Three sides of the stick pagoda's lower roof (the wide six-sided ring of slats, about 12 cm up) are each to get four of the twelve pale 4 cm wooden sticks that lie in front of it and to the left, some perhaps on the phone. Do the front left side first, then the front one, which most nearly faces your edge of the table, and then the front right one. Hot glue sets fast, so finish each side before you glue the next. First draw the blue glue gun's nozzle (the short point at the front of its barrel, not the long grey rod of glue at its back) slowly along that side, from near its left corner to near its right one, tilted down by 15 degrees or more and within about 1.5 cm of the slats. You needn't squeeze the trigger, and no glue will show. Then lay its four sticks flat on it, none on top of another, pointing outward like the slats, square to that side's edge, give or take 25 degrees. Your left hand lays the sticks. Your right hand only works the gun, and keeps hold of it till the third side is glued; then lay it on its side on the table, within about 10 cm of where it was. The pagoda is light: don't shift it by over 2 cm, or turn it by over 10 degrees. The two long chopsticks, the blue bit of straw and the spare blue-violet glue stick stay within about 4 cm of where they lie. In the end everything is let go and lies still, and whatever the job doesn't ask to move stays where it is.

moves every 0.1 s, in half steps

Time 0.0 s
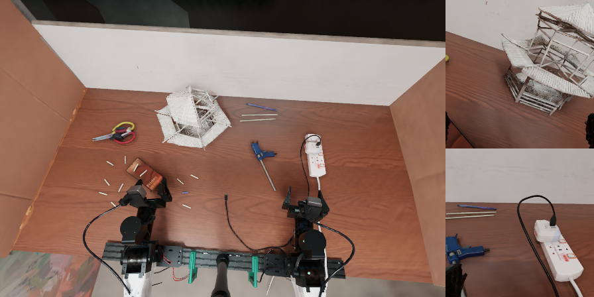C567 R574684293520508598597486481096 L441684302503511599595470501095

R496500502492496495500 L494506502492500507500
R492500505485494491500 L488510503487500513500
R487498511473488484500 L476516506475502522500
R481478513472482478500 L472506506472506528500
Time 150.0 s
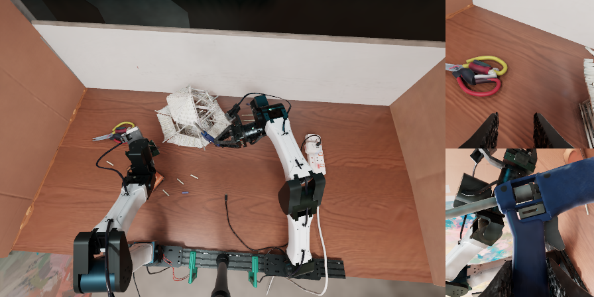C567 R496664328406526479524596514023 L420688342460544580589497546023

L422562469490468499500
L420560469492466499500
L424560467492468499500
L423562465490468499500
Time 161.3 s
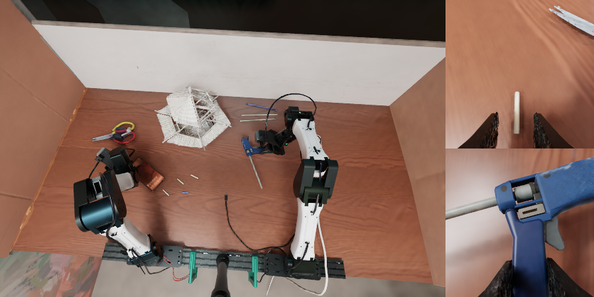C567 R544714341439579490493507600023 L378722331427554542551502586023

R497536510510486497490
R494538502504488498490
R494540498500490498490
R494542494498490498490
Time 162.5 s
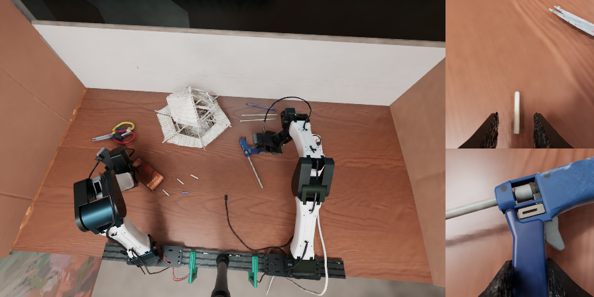C567 R543721344440580492485498599023 L378722331427554542551502586023

R498520496
R500508500
hold
R500494504
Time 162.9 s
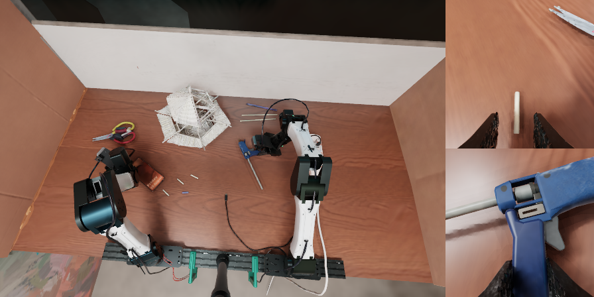C567 R543723343441580490483500599023 L378722331427554542551502586023

R500494504
R500494504
R500496502
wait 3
R500506500 L496508502
R500512500 L490518505
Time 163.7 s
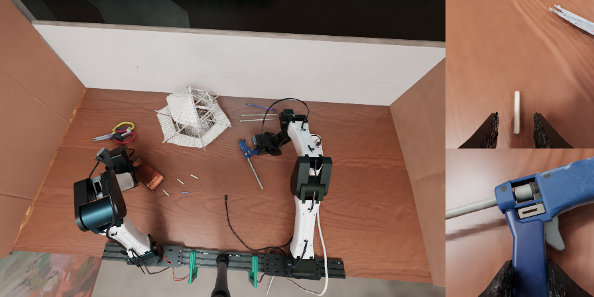C567 R543723343441580490483500599023 L378722331427554542551502586023

R500518500 L488526507
R500526498 L487526509500498500500
R500528496 L492520507
R499530492 L494514506
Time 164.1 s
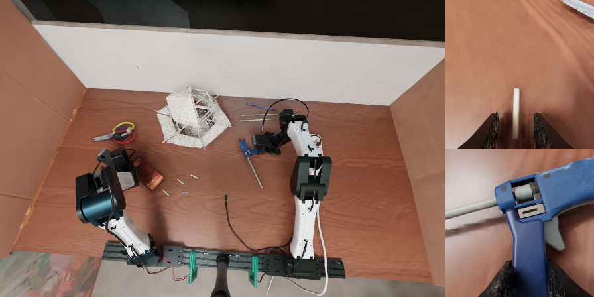C567 R543724344441580492483498599023 L377727332427555541550502587023

R499528488 L496504502
R499526488
R499522486494500500523
R499518488496500500523
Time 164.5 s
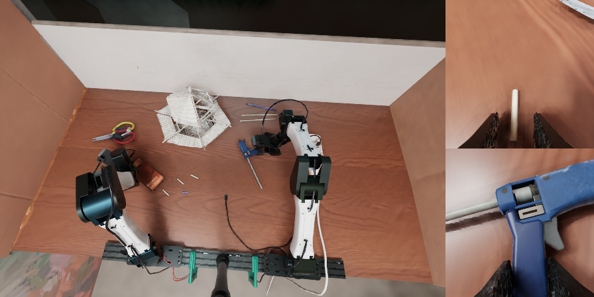C567 R543725344441580492483498599036 L377727332427554541550502587023

R499518488496500500518
R499518486
R499516486 L498500500500500502495
R499510490 L498498500500500502495
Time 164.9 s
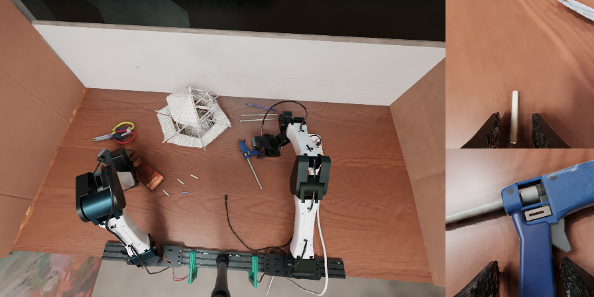C567 R543727343441580490483500599045 L376727332426554541550502587020

R500504496 L500498500500500502493
L500496500500500500493
R500496498 L500498500500500500493
R500492498 L500496500500500500495
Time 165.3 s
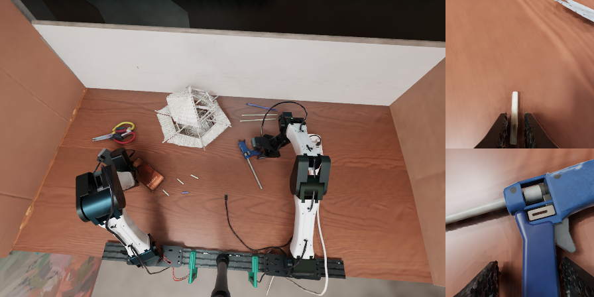C567 R543727343441580490483500599045 L376727333426553541550502587010

R500478500 L500496500500500500495
R500464502 L500496500500500500495
R500446504 L500488502502500502500
R499428512 L498480504504500502500
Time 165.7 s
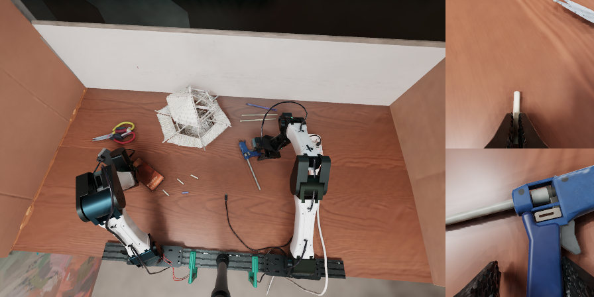C567 R543726341441579487483504599045 L376727333426553542550502587003

R501408508510500499500 L498466506508500503500
R504394498512500499500 L497454510510500505500
R507402479512500499500 L505438512510500503506
R510416463514498499500 L515426511508500503500
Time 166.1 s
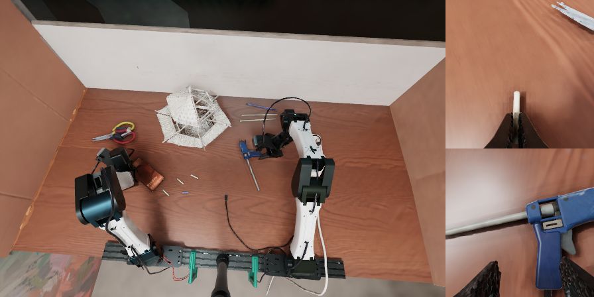C567 R542717337441579486483505598045 L376724332426553541550502587003

R512440445508498499500 L537418513506500502500
R514458439506498500500 L555416516506498502500
R513466457506500500500 L552428521508498503500
R515466459508500497500 L555432518510498503500
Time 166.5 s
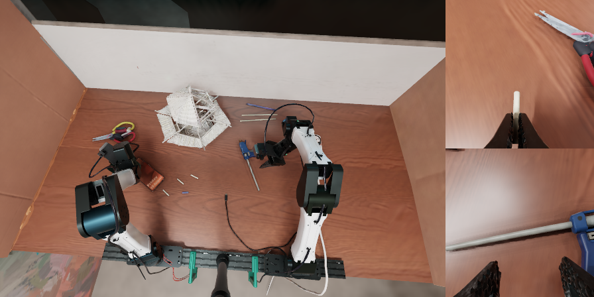C567 R542714327441579483481507598045 L384717333428556541551504586003

R519468455510502497500 L561436508506496502500
R521468456508502497500 L561438508508498501500
R523468456510502497500 L561428514512498503500
R523474452510502497500 L565430508510498503500
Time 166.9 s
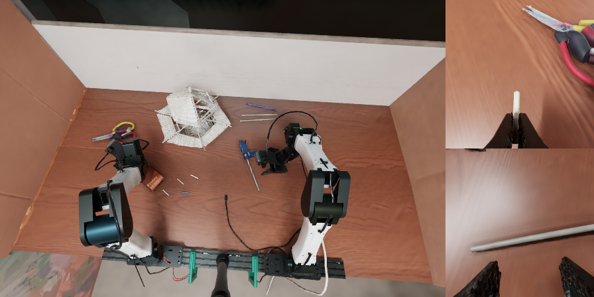C567 R543712318440579484481506598045 L394711333429558539553507585003

R521476452508502497500 L561436506510498503500
R521478452510502497500 L563432508512498503500
R520480446512502497500 L567430505512498503500
R521480450510502497500 L563434506514500503500
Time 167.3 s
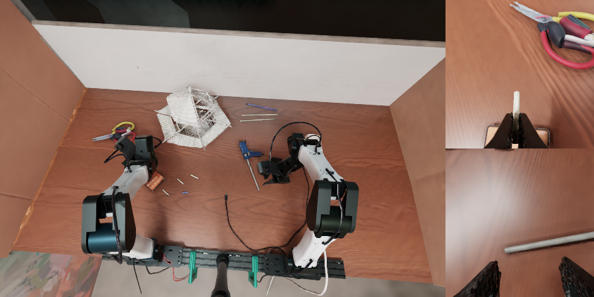C567 R544712307440578484481505598045 L405706333430559540555510583003

R519480449512504497500 L565432506516500503500
R520486446512504497500 L568432501514502503500
R519486449510504495500 L564436504514502503500
R516484475510504495500 L566434503516502503500
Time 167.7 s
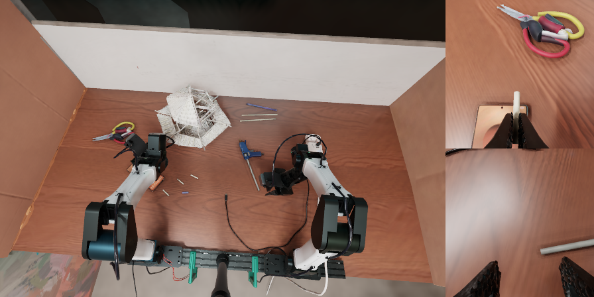C567 R545711298440579486482503598045 L416700333431559543559510580003

R514486495510502495500 L570436501514502501500
R514488503508502495500 L564440502514502501500
R514488505506502496500 L566438503518504501500
R514488505506502496500 L572438501516504501500
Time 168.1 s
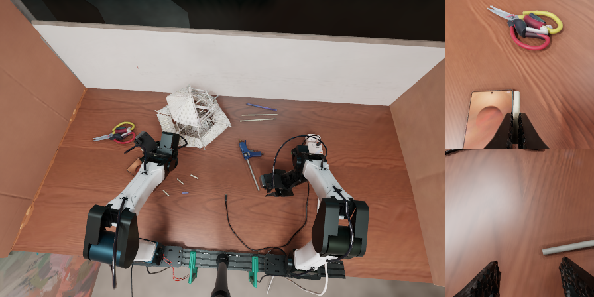C567 R545711297440579488482502598045 L427694333433559545562512577003

R514488505506502496500 L568444499516504501500
R510490503506502498500 L570444503518504501500
R506492502 L572448499516506501500
R502496500 L566452499516504501500
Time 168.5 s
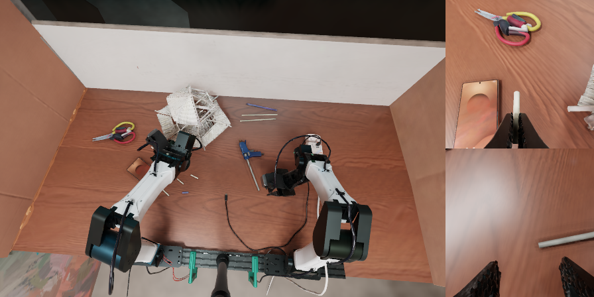C567 R547710298441580490483499598045 L440688332436558550567510574003

L570458501514506499500
L574462501512506499500
L570470503510506501500
L575478505510506499500
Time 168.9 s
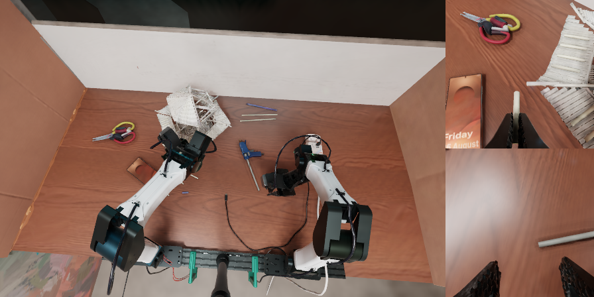C567 R547710298441580490483499598045 L451684333439557555571508570003

L578480503508506499500
L572482503508506499500
L577486507510506499500
L579488509508504499500
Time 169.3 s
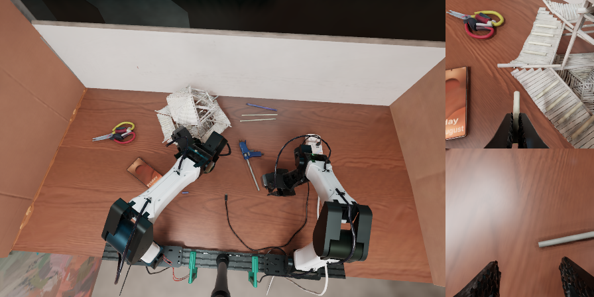C567 R547710298441580490483499598045 L464682333442557558574508566003

L573492509506504500500
L575494513508504497500
L579496515508504497500
L575498513506504498500
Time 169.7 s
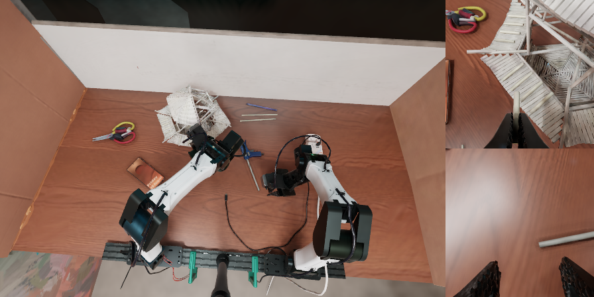C567 R547710298441580490483499598045 L476683336445558560577507564003

L575502519506504498500
L576502525506504498500
L568502521506504498500
L570508525506502498500
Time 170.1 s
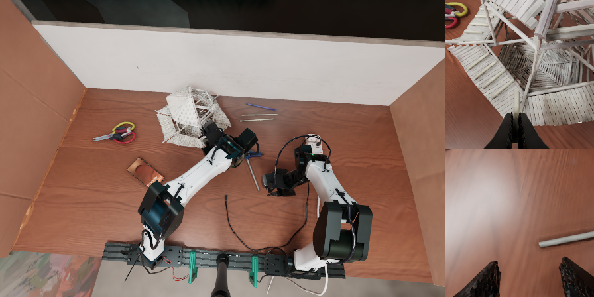C567 R547710298441580490483499598045 L487684340447558562578505562003

L572508531506502498500
L558508526506502498500
L550514525506502498500
L544512527
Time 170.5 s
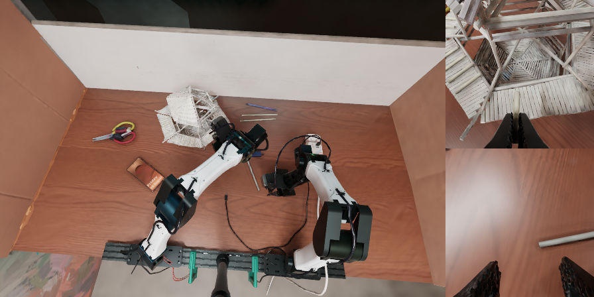C567 R547710298441580490483499598045 L496685346449558563579502562003

L544514529
L531514516
L519516513502498502500
L513514513
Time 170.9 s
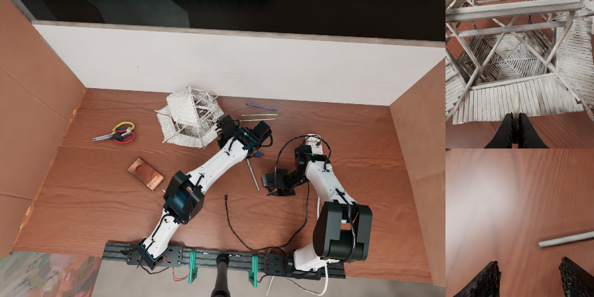C567 R547710298441580490483499598045 L500688350449558563579502562003

L511516515
L507518514
L505516512502498502500
L505514514
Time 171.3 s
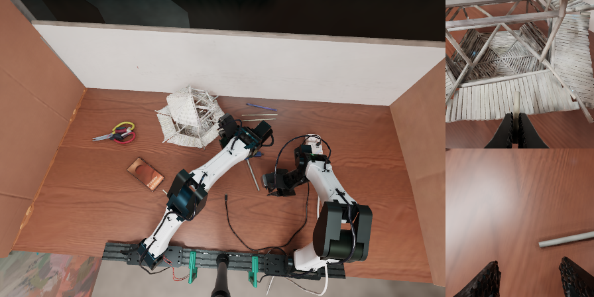C567 R547710298441580490483499598045 L501691352449558563579502562003

L503512516
L501512518
L501510514502496502500
L501506508
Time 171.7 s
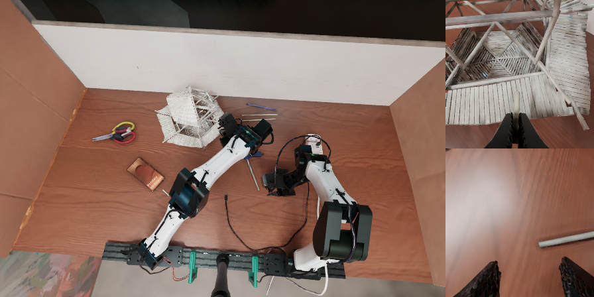C567 R547710298441580490483499598045 L502692354449558563578501563003

L500504504
hold
hold
L498504500
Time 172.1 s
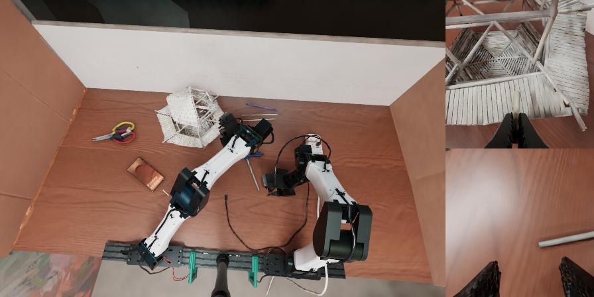C567 R547710298441580490483499598045 L502692354448558563578501563003

L498504500
hold
hold
hold
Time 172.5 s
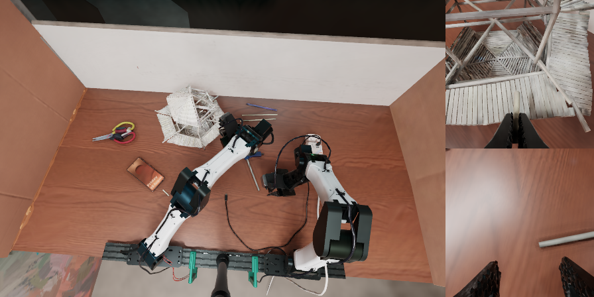C567 R547710298441580490483499598045 L502693354447557563577501563003

hold
hold
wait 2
L496504504
L492508507
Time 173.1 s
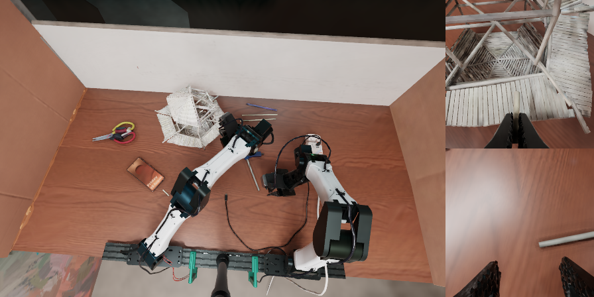C567 R547710298441580490483499598045 L501692354447557563577501564003

L487512509498498500500
L483516509
L482518507496496502500
L484520507
